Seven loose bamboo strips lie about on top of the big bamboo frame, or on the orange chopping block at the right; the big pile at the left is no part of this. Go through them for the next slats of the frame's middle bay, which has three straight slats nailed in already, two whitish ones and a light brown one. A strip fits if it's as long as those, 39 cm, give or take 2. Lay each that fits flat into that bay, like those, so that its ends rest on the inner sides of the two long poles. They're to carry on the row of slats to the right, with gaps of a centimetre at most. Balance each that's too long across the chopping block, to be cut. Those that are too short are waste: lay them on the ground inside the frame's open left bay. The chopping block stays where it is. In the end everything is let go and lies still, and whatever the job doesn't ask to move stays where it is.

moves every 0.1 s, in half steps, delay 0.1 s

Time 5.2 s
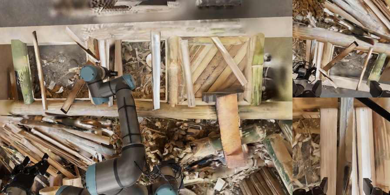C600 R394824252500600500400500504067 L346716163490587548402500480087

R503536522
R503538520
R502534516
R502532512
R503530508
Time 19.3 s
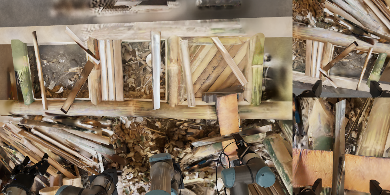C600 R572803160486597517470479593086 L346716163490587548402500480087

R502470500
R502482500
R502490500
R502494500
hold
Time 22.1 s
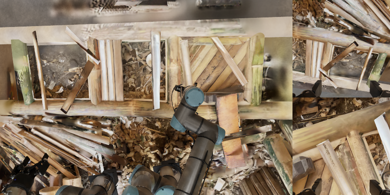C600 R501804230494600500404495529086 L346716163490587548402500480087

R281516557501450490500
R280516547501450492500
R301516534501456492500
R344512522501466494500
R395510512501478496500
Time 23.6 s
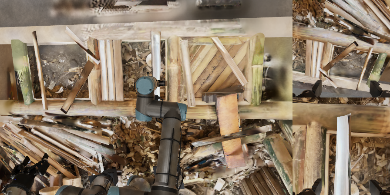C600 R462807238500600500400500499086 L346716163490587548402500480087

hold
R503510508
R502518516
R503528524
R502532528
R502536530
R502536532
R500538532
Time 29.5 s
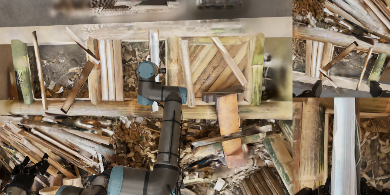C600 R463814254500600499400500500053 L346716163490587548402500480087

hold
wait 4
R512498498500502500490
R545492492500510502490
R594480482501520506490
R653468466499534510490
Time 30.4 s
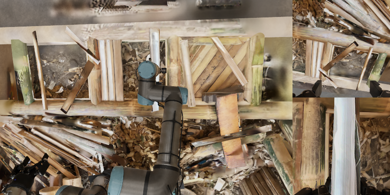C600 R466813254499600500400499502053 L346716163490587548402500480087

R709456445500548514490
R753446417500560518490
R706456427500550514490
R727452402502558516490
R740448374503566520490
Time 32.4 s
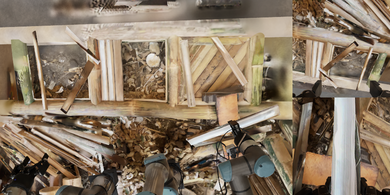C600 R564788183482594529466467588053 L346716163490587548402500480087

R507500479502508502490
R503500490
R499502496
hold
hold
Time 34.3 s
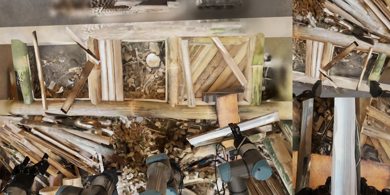C600 R565797180483593531471465589053 L346716163490587548402500480087

R500550500
R500550500
R500542500
R500542500
R500544500
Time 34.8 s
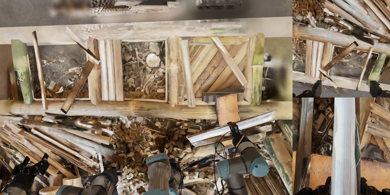C600 R565805180483593531471465589053 L346716163490587548402500480087

R500546500
R500548500
R500550498
R498542498
R498542498
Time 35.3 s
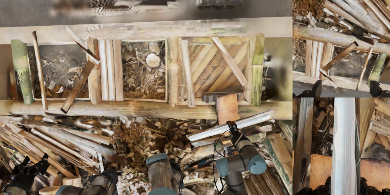C600 R565811180483593531471465589053 L346716163490587548402500480087

R500544500
R500536500
R500532500
R500526500
R500518500
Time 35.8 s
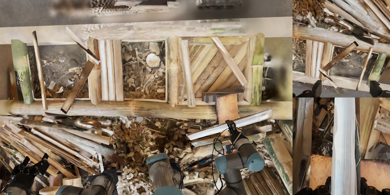C600 R565816180483593531471465589053 L346716163490587548402500480087

R500512500
R500508500498500500514
R500506500498500500514
R500504498498500500514
R500502500500500500514
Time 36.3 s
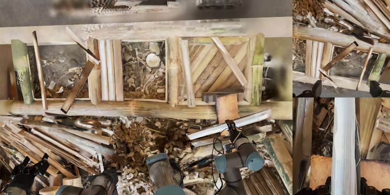C600 R565818180483594531471465589054 L346716163490587548402500480087

R500500500500500500510
hold
hold
hold
hold
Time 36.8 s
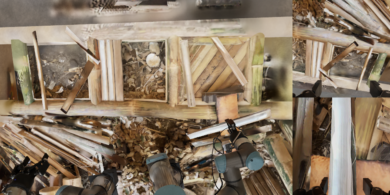C600 R565819180483594531471466589067 L346716163490587548402500480087

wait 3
R503486496
R505476491
R507466489
R508460487
R509466489
R507462491500500500505
R505460493500500500505
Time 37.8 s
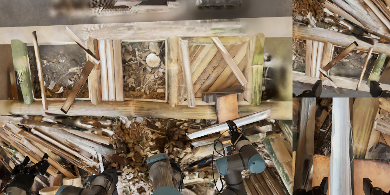C600 R566814178483594531471465589067 L346716163490587548402500480087

R503456496500500500505
R502454498
R502452498
R500452500
R500450500
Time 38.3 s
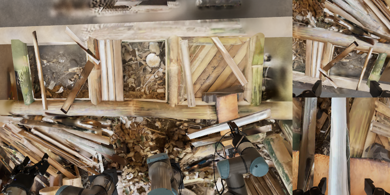C600 R566807178483594531471465589071 L346716163490587548402500480087

R500462500
R502460500
R502460500
R502456500
R502454500
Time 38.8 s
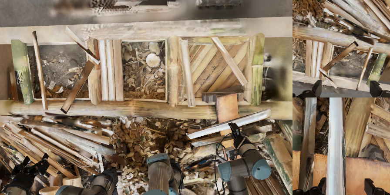C600 R566801178483594531471465589071 L346716163490587548402500480087

R500452500
R500450500
R500450500
R500460500
R502474500
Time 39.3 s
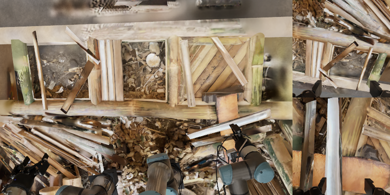C600 R566794178483594531471465589071 L346716163490587548402500480087

R502484500
R502492500
hold
hold
hold
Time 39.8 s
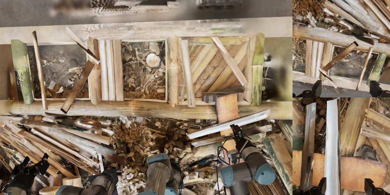C600 R566791178483594531471465589071 L346716163490587548402500480087

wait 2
L499500504
L494500519496500501500
L489502540492502503500
L480506567488502504500
L468514597484502504500
L456526625478504505500
L439544651474504505500
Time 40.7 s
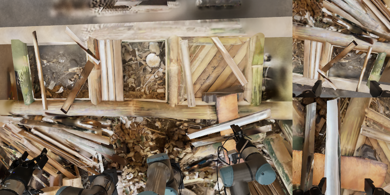C600 R566791178483594531471465589071 L344717170489589544402498481087

L419566672470506504500
L399592689468506504500
L378620697468506500500
L401602652476506499500
L386626650473506497500
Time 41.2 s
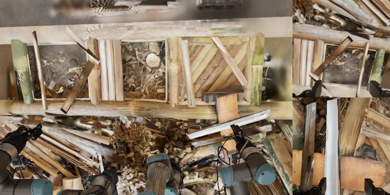C600 R566791178483594531471465589071 L332727195488595530402493484087

L370652646473506495500
L394626613479504497500
L374656615477504495500
L361684611477504493500
L386652585481504494500
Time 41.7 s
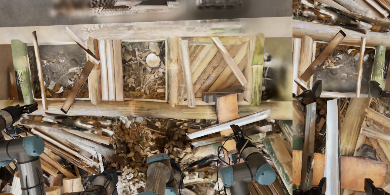C600 R566791178483594531471465589071 L315747215491598518401493488087

L373678581479504493500
L366694570481504490500
L357712563481506490500
L387670545485504492500
L392668534485504492500
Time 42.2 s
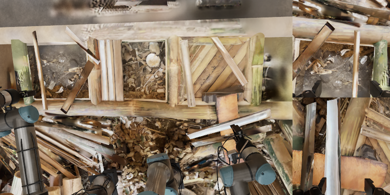C600 R566791178483594531471465589071 L294777229495600506400496491087

L404656523487504492500
L415642515489502491500
L433614509491502493500
L454578504495500495500
L472548502
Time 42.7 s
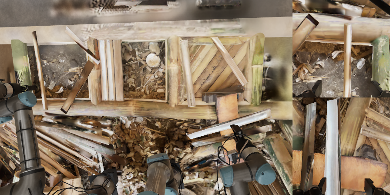C600 R566791178483594531471465589071 L282796231499600501400499493087

L484526502
L492512501
L496506501
hold
hold
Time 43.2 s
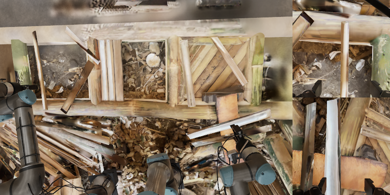C600 R566791178483594531471465589071 L279801232500600500400500492087

hold
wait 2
L499506510500500500471
L498514518500500500471
L497522527500500500471
L498528533
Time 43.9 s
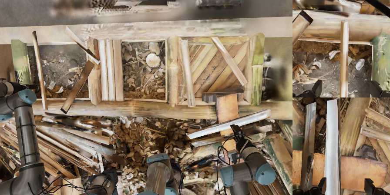C600 R566791178483594531471465589071 L279802232500600500400500492082

L499532536500500500483
L499532536
L500526530
L500526530
L500526532
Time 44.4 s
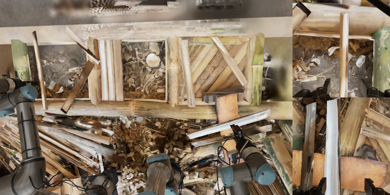C600 R566791178483594531471465589071 L278806238500600500400500492059

L498530534
L499532536
L499532536
L499532536
L500526530
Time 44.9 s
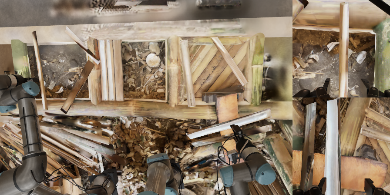C600 R566791178483594531471465589071 L278811243500600500400500492059

L500528528
L500530528
L500534530
L500536532
L502532528
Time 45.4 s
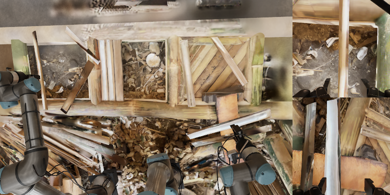C600 R566791178483594531471465589071 L277815247500600500400500492059

L502532528
L502532528
L500534530
L500536530
L501532526
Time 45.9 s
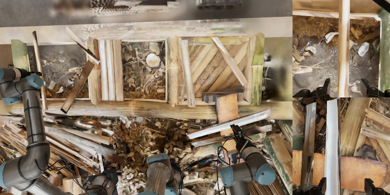C600 R566791178483594531471465589071 L277820251500600500400500492059

L501534524
L501536522
L503534520
L502532516
L503530510
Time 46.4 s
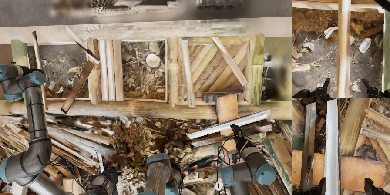C600 R566791178483594531471465589071 L276825254500600500400500492059

L503522506500500500460
L502514504500500500460
L502508504500500500460
L502504502
L502502502498500500460
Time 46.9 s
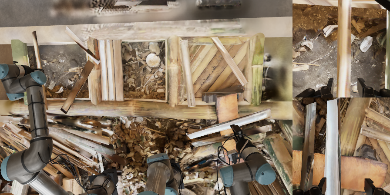C600 R566791178483594531471465589071 L276828255500600500400500492040

L502502502498500500467
L502502502498500500474
L502502500500500500474
L502502500500500500474
hold
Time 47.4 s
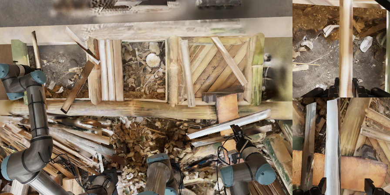C600 R566791178483594531471465589071 L276828255500600500400500492026

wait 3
L502494500
L502486500
L502474500
L502462500
L500450500
L500444502
L500444500
L500442500
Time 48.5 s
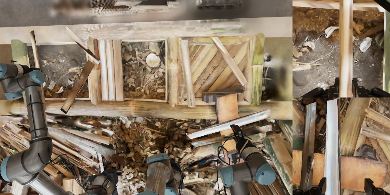C600 R566791178483594531471465589071 L277824255500600499400500492026

L500452500
L498464500
L498476502
L498484502
L498488502
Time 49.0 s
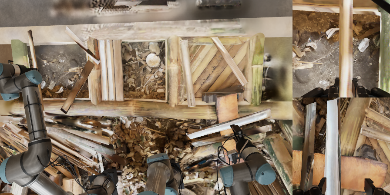C600 R566791178483594531471465589071 L277818255500600499400500492026

L498490500
L500492500
L500494500
hold
hold
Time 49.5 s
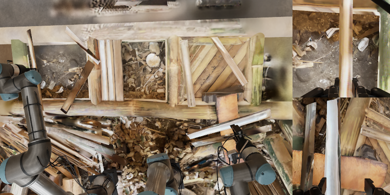C600 R566791178483594531471465589071 L277817256500600500400500492026

hold
L500504498
L500504498
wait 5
L525498509
L597496532
L703492556500504500490
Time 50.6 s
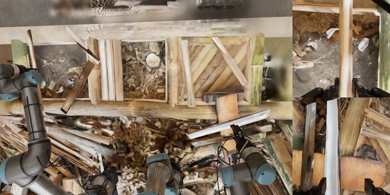C600 R566791178483594531471465589071 L278817256500600500400500492026

L693492554
L784490560500506502490
L725492541
L811490534502506502490
L745492521
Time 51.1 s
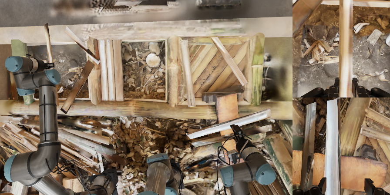C600 R566791178483594531471465589071 L309816263500600500400500494026

L821490505502506500490
L750492498
L809492474500506500490
L735494474
L770494453
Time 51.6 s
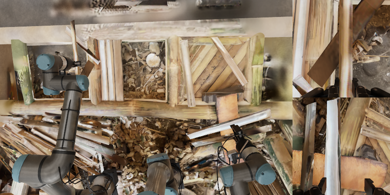C600 R566791178483594531471465589071 L351815264500600500400500497026

L701496460
L707496447500504500490
L671498452
L626498461
L581498473
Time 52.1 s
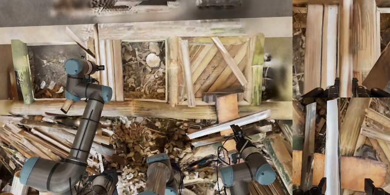C600 R566791178483594531471465589071 L385815257500600500400500499026

L545498486
L523498493
L512498496
L506500499
hold
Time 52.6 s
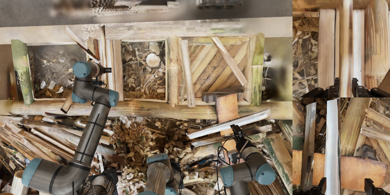C600 R566791178483594531471465589071 L391814255500600500400500500026

hold
hold
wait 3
L498512500
L498524500
L500536500
